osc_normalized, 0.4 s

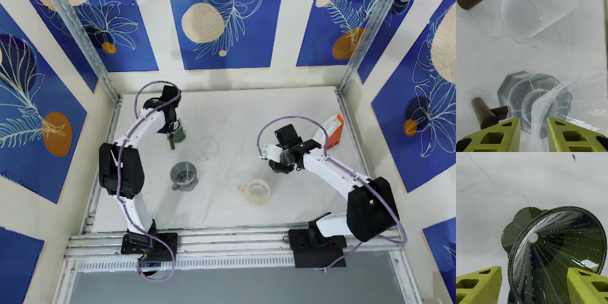R 285 -198 106, 41 8 -91, 88 -31 37, 47. L 442 268 163, 46 32 -82, 88 -11 46, 18. Camera -187 -2 971, 51 1 -86, -2 -100 -3

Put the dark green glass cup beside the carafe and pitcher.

[-0.026, -0.195, 0.293, 0.101, 0.022, -0.335, -0.04, -0.029, -0.025, 0.085, 0.009, -0.002, 0.025, -0.04]
